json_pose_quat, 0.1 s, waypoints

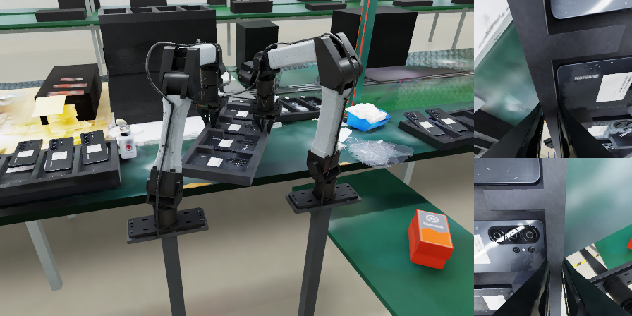R 255 -133 130, 12 -8 -99, -48 -88 2, 20. L 358 37 128, -2 3 -100, -59 -81 -1, 22. Camera -754 239 646, 83 -22 -50, -26 -97 0
{"right": {"position": [0.255, -0.133, 0.130], "rotation": [0.026, 0.966, -0.247, 0.070], "gripper": 0.020}, "left": {"position": [0.358, 0.037, 0.128], "rotation": [0.010, -0.951, 0.309, 0.015], "gripper": 0.022}}

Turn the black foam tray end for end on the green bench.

{"right": {"position": [0.288, -0.123, 0.132], "rotation": [0.016, 0.991, -0.105, 0.076], "gripper": 0.000}, "left": {"position": [0.339, 0.067, 0.131], "rotation": [0.007, -0.983, 0.182, 0.026], "gripper": 0.000}}
